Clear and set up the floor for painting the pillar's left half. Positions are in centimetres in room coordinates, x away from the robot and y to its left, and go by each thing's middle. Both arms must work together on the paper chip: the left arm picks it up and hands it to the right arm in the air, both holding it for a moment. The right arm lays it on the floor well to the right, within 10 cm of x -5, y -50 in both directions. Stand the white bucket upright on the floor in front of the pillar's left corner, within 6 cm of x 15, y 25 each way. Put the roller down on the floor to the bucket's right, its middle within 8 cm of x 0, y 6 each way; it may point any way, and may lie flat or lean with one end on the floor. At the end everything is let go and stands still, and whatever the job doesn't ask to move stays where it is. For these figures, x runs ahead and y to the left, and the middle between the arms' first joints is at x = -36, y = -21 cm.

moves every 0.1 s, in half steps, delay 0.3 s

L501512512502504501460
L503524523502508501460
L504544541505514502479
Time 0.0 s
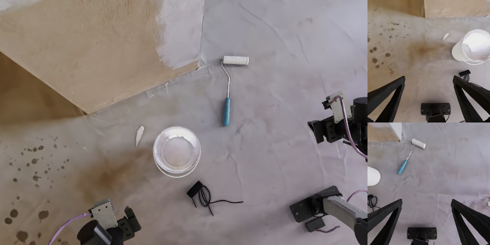C580 R607742296482588544594501534089 L449740222478587544591503540090

L506552560509520504500
L506544562513520506500
L504538570517520505500
L504540576519522506500
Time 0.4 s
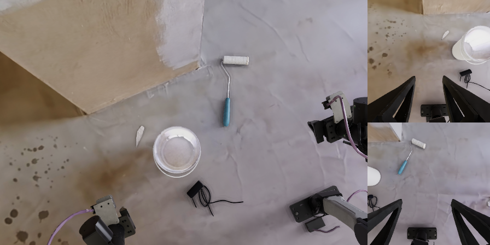C580 R607742296482588544594501534089 L450746224480588542593503538050

L505550583517524505500
L506556586517526505500
L505552588518526504500
L506550586520526504500
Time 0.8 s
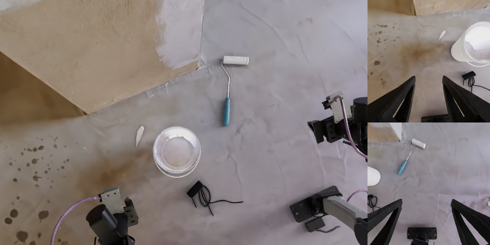C580 R607742296482588544594501534089 L451756231483587546595503530050

L508548586520528504500
L509550587520528504500
L509550587520528504500
L509552587521528503500
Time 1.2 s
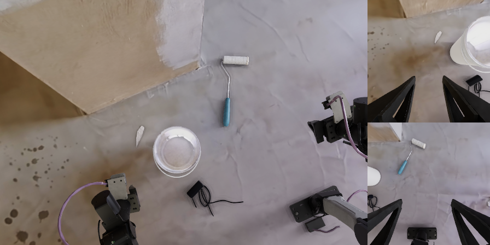C580 R607742296482588544594501534089 L451768240489586550598502519050

L512552586521528503500
L513550584521528503500
L515550585521530503500
L516550583522530501500
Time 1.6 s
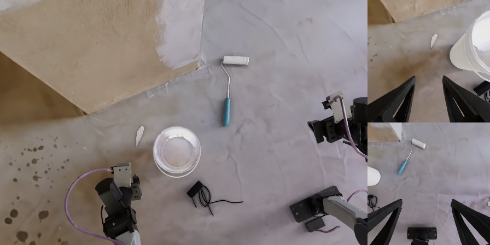C580 R607742296482588544594501534089 L452779250494584555600501508050

L516552583522530501500
L516552582522528501500
L518552582520530500500
L517546580520528500500
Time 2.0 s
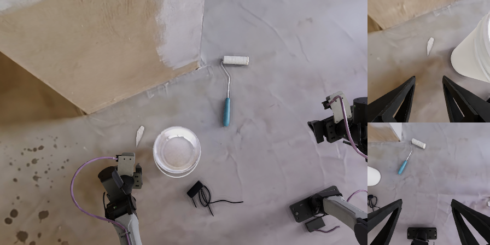C580 R607742296482588544594501534089 L452790260501581559600501497050

L514522567519522502500
L510506566521520503500
L509498563522520501500
L510504561520520500500
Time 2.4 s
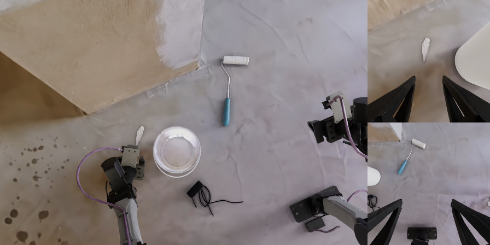C580 R607742296482588544594501534089 L453803268509580560599499487050

L512510551515518500500
L514508541513516499500
L512498538513514499500
L510496537513512499500
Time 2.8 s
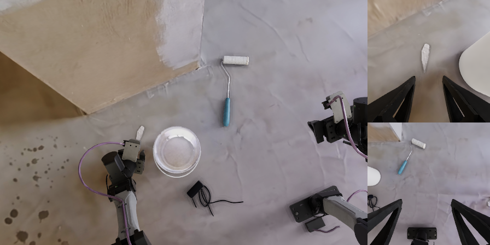C580 R607742296482588544594501534089 L453807274512577563598500480050

L511496535512512499500
L511500533512512499500
L512502532509512500500
L513502530509512500500
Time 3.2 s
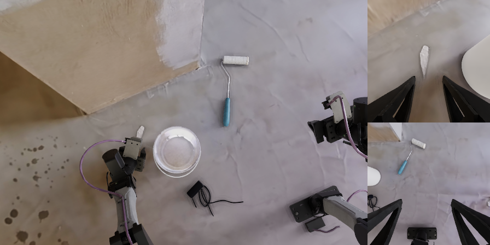C580 R607742296482588544594501534089 L453810277515575564597501477050

L512496527509510500500
L510492522509508500500
L509490519509508500500
L509490519507508499500
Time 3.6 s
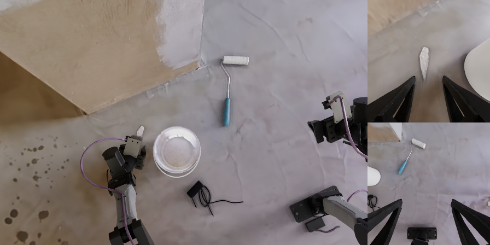C580 R607742296482588544594501534089 L454812279516575564597501475050

L509492519507506499500
L508494517505506498500
L507498510
L505500504
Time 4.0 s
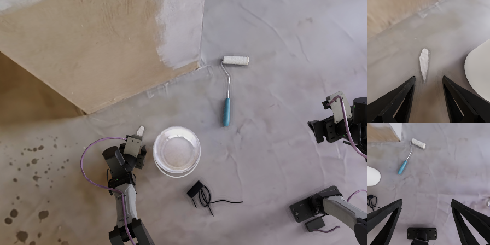C580 R607742296482588544594501534089 L454811280517574565596501474050

hold
hold
hold
hold
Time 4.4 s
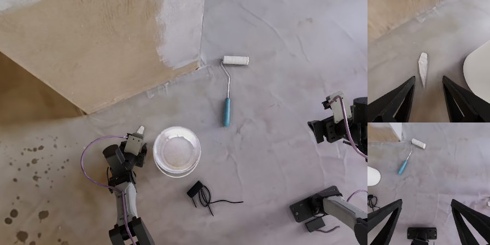C580 R607742296482588544594501534089 L455811281519572566596501471050

L497510507
L495522515
L495532522
L495538522500502500500
L495532522
L494528524
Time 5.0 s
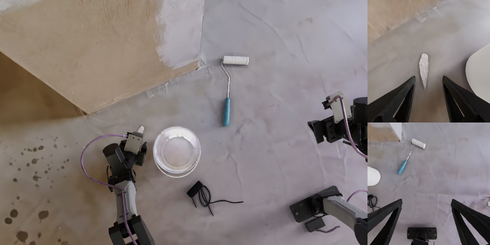C580 R607742296482588544594501534089 L454813283519572566596501471050

L497514516
L500514504
L502514495
L501514492
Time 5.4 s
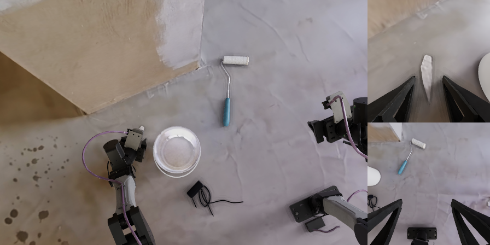C580 R607742296482588544594501534089 L453817287520572567595502470050

L501514492
L501514492
L501514492496500498495
L501514492496500498495
L502512490495500498490
L502512490495500498490
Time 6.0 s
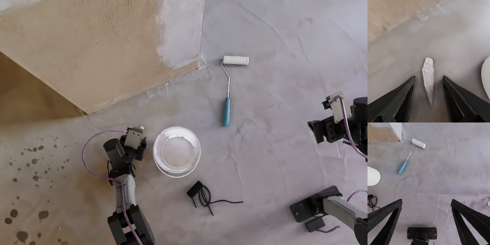C580 R607742296482588544594501534089 L453817288520571568595503470049

L503512488495500498490
L503512488495500498490
L503512488495498498490
L503512488495498498490
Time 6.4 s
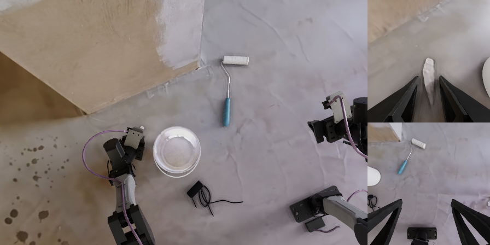C580 R607742296482588544594501534089 L453817289519570568595503470036

L503512488495498498490
L503512488495500498490
L503512488494500499490
L503512488494500499491
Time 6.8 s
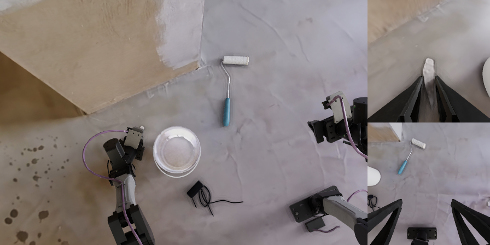C580 R607742296482588544594501534089 L453817289519570568595503470022

L502510490495500498495
L502510490495500498495
L502498486495500498495
L502486481495500498505
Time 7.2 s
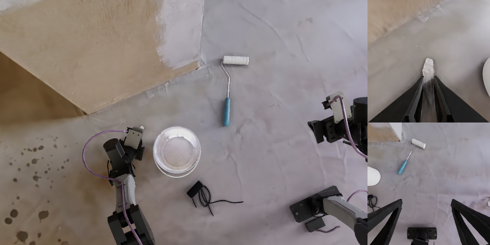C580 R607742296482588544594501534089 L453817289519570569595503470018

L500468471
L500450465
L498440471
L492432483
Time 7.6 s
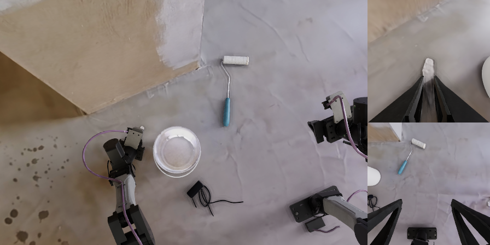C580 R607742296482588544594501534089 L453817288520571568595503469018

L486434502510500507500
L482434516516500509500
L480436526519500511500
L478436530522500510500
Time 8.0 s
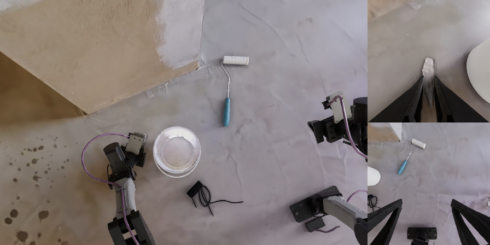C580 R607742296482588544594501534089 L456817280523576560595495469018

L478436530522500510500
L478436530522500510500
L477436532522500510500
L482444531520500509500
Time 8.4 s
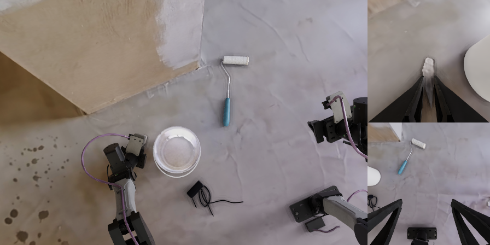C580 R607742296482588544594501534089 L456816279524577559595494469018

L488460527516500507500
L492476523513500506500
L495486517507500503500
L497492512
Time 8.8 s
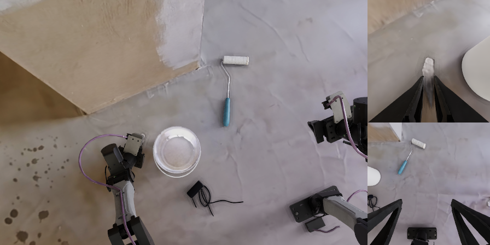C580 R607742296482588544594501534089 L454811280522575563595498469018

L499494508
L500498504
hold
hold
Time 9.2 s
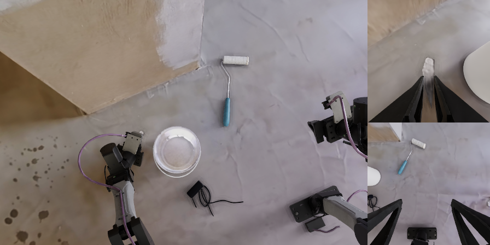C580 R607742296482588544594501534089 L454809282520572566595501469018

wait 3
L501504498
L501504498
L501504498
hold
L506498481
L512490464499500502500
R492502499497504501460 L524482436500500504500
R484506497493508501460 L530472422501502507500
R481508498490510502474 L527468424503502508500
R469510495485514504494 L524470425504502511500
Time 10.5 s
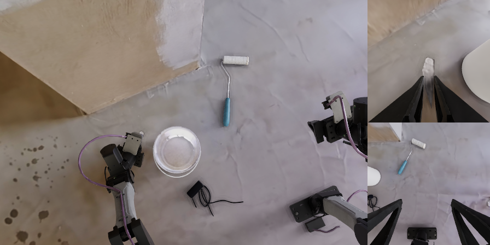C580 R607742296483588544594501534080 L455808280520572566595501469018

R464510493482520507500 L526476422502502510500
R457508489481524509500 L529480414500502509500
R470506489484522506500 L520488441499502508500
R470508489483524508500 L520490439499502508500
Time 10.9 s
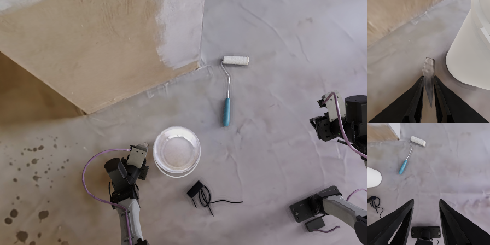C580 R603745296483590540595504530046 L459802268519572567595504469018

R466508487481526509500 L523494429497502507500
R456510487478526510500 L531496406495502507500
R465506489483522508500 L523496429496502505500
R466508487483522508500 L524496432495502507500
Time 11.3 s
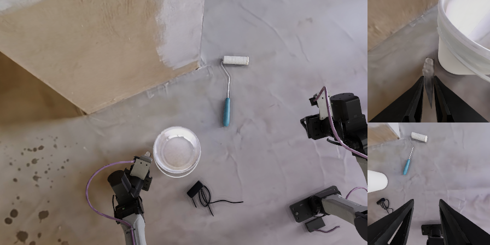C580 R597746295483592534597510521046 L462797259517570569594508468018

R464508486481524509500 L529502425491502505500
R454510486477526512500 L535502406489500504500
R464510488483520510500 L526504426491500505500
R463510486480522511500 L533504429491502505500
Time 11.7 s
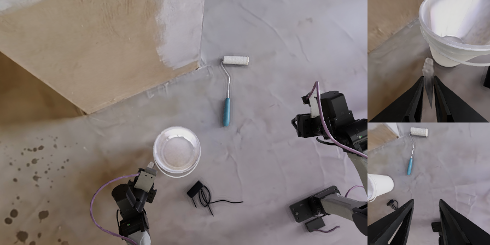C580 R590748294482594528598516510046 L466792250515569570594512467018

R456510485479522513500 L543508427489502506500
R444512484474522515500 L553504414489502506500
R456510485480518511500 L538506434488502503500
R457508483477518512500 L543508447488498503500
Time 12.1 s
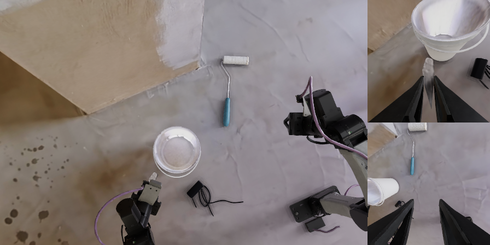C580 R584751294481596522598520498046 L470788240513568572593516468018

R453508482476520514500 L554512452483498503500
R443510481472520514500 L570500450486498507500
R455510482477514512500 L542502460489492504500
R457508483475514511500 L535506480487488505500
